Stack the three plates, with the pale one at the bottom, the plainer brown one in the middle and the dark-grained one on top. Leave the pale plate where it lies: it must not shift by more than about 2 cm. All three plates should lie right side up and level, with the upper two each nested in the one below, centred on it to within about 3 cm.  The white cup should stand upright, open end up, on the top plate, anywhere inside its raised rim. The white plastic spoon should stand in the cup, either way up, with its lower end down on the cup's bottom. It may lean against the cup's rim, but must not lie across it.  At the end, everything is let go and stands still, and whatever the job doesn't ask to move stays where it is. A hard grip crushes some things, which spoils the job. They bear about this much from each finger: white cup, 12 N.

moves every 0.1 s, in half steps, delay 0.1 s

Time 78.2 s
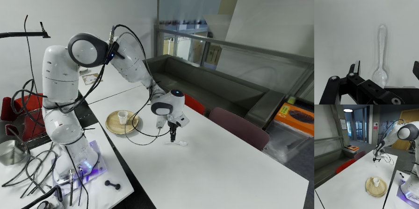C538 R527674386500600499508501600086e437533376

R495560504500500500468
R495586504500500500477
R501594504501500498486
R505592503501500498495
R511580501
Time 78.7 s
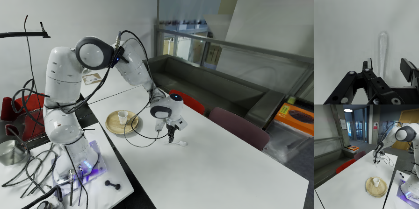C538 R524682387498600499508501600052e441536378

R517566501
R522544504502502493500
R522530504502502493500
R520518505503502495500
R518514503503502495500
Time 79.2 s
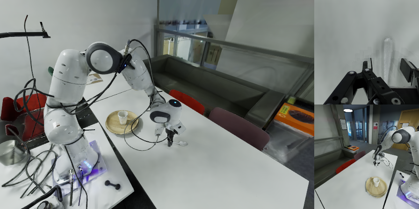C538 R523691387498600499507501600052e445541380

R518512503503502495460
R515514502503502495460
R513514502501500496460
R509512502501500498460
R504508501499500498469
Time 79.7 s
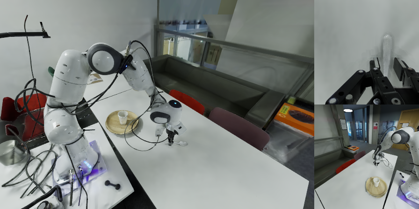C538 R525692387499600500508500600026e446542380

R502502501500500500478
R500498500500500500487
R500498500500500500490
R498498499500500500490
R498498499500500500490
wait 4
R498478499
R498460499
R498426499
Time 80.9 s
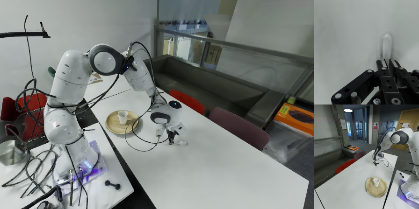C538 R526692387500600500508500600010e446542381

R495396497
R487392498
R479400498
R472430496497502505490
R469460494495502505490
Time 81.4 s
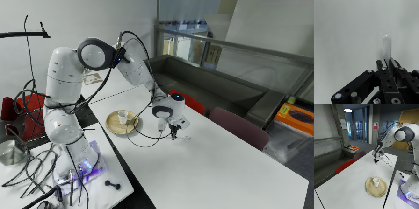C538 R529678388502600502507498600010e441537378

R471482492495502505490
R474492491493502506490
R476494490495502505490
R479492491495504505490
R484490494497502503490
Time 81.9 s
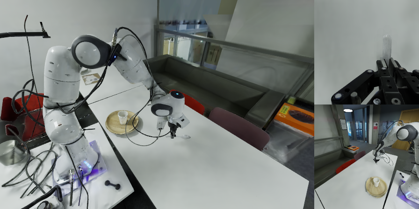C538 R527676388501600501507499600010e438534376

R489490497
R493492498
R496494499
hold
hold
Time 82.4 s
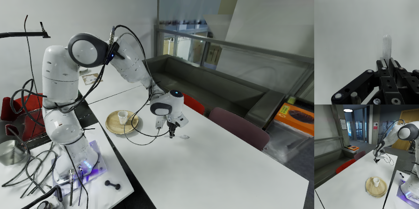C538 R525675387500600500508500600010e437533376

hold
R502504501
R502504501
R502504501
R502504501
R502504501
R504504501
R504504501
R504504501
R504504501
R504504501
R504502501
R504502501
R504502501
R504500501
R504500501
R486490510500502506490
R468480518502502514490
R444466528502502522490
R427452535504502528490
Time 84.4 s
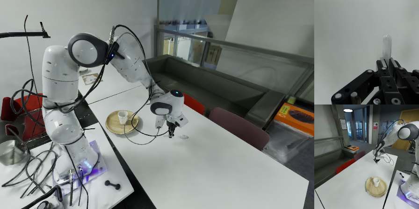C538 R523675388497600500508500600010e436533376

R419440536504504530490
R412434535505504532490
R410432534503504532490
R408432534503504532490
R428446525503504524490
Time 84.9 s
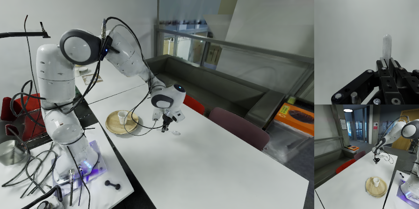C538 R510667395478597503509499600010e432530374

R429448527503502524490
R422448526503504526490
R412442533502504530490
R432450530503504524490
R429446535505504524490
